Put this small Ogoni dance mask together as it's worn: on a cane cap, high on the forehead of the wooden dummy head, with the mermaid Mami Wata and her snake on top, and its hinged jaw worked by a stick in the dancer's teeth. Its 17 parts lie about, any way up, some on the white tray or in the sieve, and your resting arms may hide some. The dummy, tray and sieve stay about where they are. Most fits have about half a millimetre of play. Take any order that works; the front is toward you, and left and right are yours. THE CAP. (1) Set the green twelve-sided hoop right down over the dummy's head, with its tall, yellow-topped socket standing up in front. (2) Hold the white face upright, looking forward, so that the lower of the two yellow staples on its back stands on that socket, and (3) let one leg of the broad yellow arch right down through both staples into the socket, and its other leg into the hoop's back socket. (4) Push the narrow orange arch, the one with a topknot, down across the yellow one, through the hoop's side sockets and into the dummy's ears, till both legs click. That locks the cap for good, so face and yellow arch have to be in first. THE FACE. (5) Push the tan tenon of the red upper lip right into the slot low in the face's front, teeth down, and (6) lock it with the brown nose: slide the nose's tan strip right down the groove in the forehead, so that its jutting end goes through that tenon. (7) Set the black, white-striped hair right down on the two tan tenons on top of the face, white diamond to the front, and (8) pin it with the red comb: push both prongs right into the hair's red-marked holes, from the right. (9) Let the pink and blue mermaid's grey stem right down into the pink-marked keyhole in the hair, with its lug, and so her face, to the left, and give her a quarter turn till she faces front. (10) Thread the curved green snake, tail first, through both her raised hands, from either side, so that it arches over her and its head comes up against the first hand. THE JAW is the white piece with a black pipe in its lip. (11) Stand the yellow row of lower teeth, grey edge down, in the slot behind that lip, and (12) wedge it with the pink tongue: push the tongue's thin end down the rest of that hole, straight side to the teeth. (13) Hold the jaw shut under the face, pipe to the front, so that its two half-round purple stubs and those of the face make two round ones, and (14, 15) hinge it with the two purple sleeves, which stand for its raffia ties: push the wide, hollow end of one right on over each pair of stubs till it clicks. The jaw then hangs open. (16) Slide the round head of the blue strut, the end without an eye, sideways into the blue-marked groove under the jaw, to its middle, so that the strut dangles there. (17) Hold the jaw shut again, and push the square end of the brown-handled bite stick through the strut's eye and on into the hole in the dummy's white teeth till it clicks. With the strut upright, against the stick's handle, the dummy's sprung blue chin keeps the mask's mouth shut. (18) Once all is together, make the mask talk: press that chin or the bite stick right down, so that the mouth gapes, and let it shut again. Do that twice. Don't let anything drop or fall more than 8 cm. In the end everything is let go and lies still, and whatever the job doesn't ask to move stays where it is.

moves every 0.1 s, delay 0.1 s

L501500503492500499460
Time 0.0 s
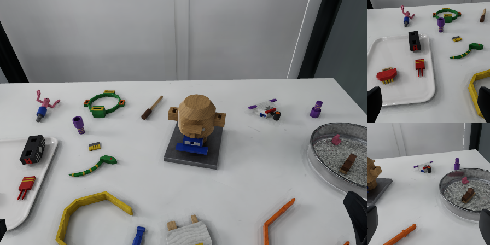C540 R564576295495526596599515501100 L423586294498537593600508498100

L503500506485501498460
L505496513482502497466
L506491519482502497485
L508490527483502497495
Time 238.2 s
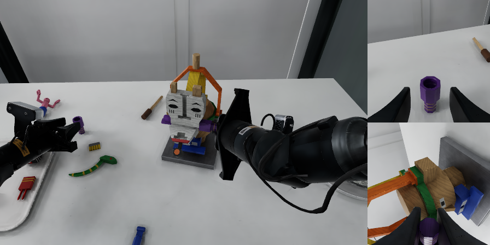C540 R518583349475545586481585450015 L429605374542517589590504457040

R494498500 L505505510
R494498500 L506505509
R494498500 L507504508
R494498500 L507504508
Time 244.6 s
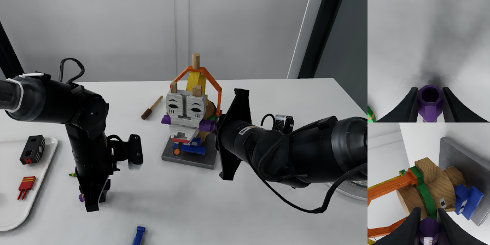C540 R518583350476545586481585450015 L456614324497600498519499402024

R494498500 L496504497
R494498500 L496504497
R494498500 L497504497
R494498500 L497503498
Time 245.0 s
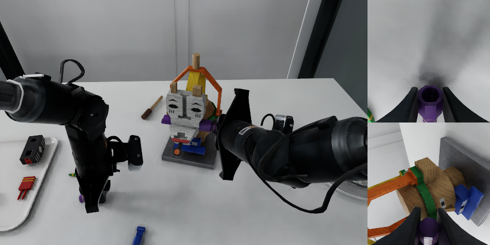C540 R518583350476545586481585450015 L456615323497600498519498402024

R494498500 L498502499499501501517
R494498500 L498501500499501501517
R494498500 L499500500500500501513
R494498500
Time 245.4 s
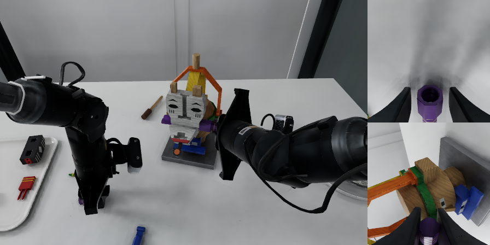C540 R518583350476545586481585450015 L456616323497600497518498402039

R494498500
R494498500
R494498500
R494498500
R494498500
R494498500
R494498500
R494498500
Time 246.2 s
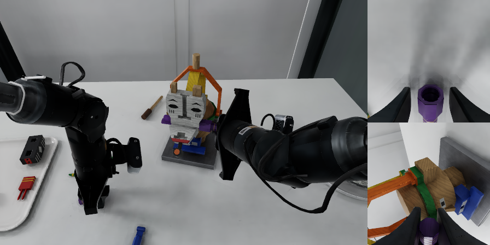C540 R518583350476545586481585450015 L456615323496600497519498402039

R494498500
R494498500
R494498500 L501490500
R494498500 L502480500
R494498500 L502471499499502496500
R494498500 L502467497498504492500
R494498500 L497470495497506486500
R494498500 L492474494496506482500
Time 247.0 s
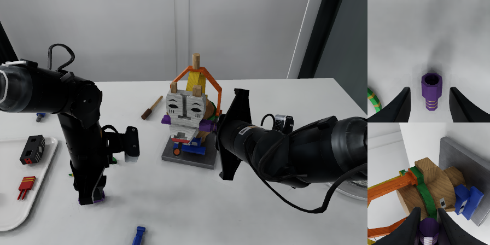C540 R518583350476545586481585450015 L456608324501600497516497401039

R494498500 L485482493497504479500
R494498500 L481490491498503479500
R494498500 L487496491498502485500
R494498500 L490500494501500487500
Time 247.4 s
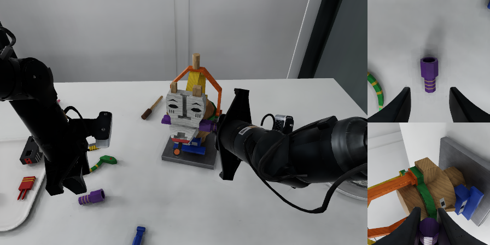C540 R518583350476545586481585450015 L450602322521598495512492401039

R494498500 L491502496503498488500
R494498500 L490504497504497488500
R494498500 L492503499504497490500
R494498500 L496501500503498493500
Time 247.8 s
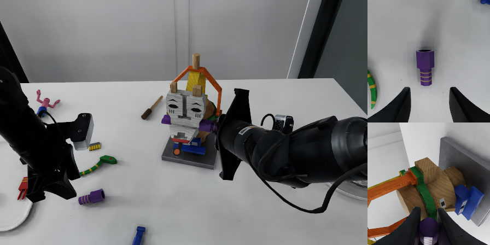C540 R518583350476545586481585450015 L446603321534594498514492401039

R494498500 L498502500504499494494
R494498500 L498503499505498493494
R494498500 L497505499505498492500
R494498500 L496505500506498492500
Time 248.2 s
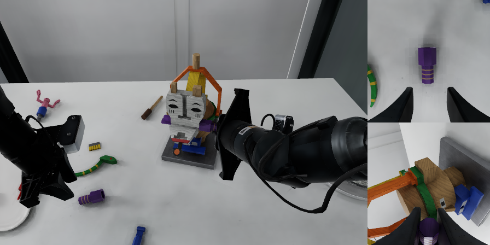C540 R518583350476545586481585450015 L445604321539592501515495401034

R494498500 L498503501505498493500
R494498500 L500501500503499496500
R494498500 L501499500502499498500
R494498500 L501498500
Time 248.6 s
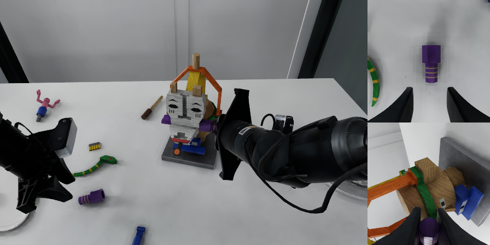C540 R518583350476545586481585450015 L444606321544590506516499401034

R494498500 L501499499
R494498500 L501499499
R494498500
R494498500
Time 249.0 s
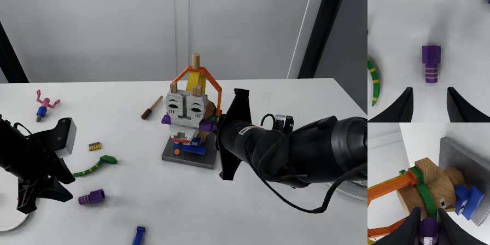C540 R518583350476545586481585450015 L444606321545589507517499401034

R494498500
R494498500
R494498500
R494498500 L505508500
R494498500 L508514500500500499500
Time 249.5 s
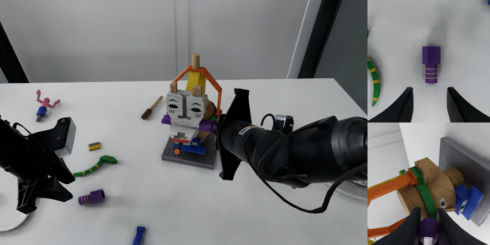C540 R518583350476545586481585450015 L444606321545589508518500402034

R494498500 L509516500
R494498500 L509517499
R494498500 L509516500
R494498500 L507515500
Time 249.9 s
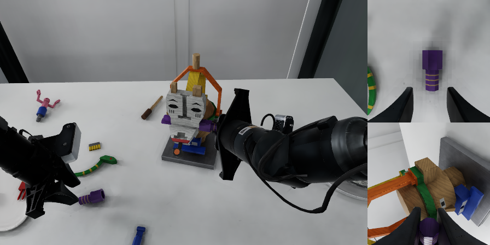C540 R518583350476545586481585450015 L446610321545589509518501402034

R494498500 L506513500
R494498500 L506512499
R494498500 L506511499
R494498500 L505511498
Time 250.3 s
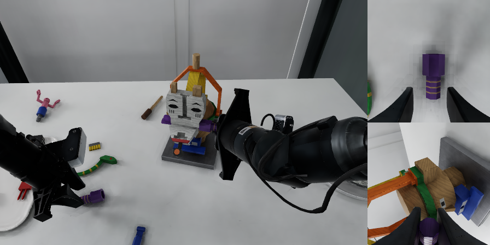C540 R518583350476545586481585450015 L447613322545589509519501402034

R494498500 L505510498
R494498500 L504508498
R494498500 L503506498
R494498500 L503505498
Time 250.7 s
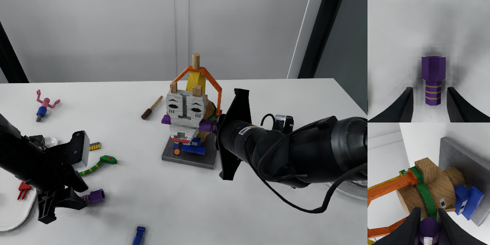C540 R518583350476545586481585450015 L448615322545589509519501402034

R494498500 L502504498
R494498500 L502504497
R494498500 L502504498
R494498500 L502503498
R494498500 L501502499
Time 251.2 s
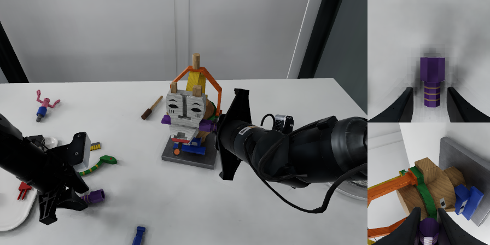C540 R518583350476545586481585450015 L448615322545589508518500402034

R494499500 L501500499500500500466
R494498500 L500500500500500500466
R494498500 L500500500500500500481
R494498500 L500500500500500500486
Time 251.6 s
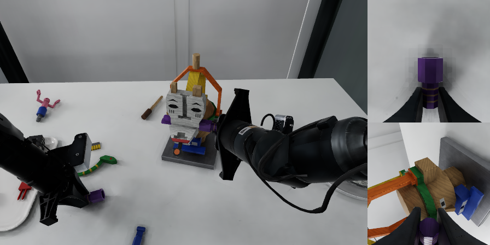C540 R518583350476545586481585450015 L449616322546589508518500402015

R494498500 L500500500500500500486
R494498500 L500500500500500500486
R494498500
R494498500
R494498500
R494498500
R494498500
R494498500
R494498500
R494498500
R494498500 L501489500502501500490
R494498500 L501478501505502501490
R494498500 L506468506512507503490
R494498500 L511463510516510505490
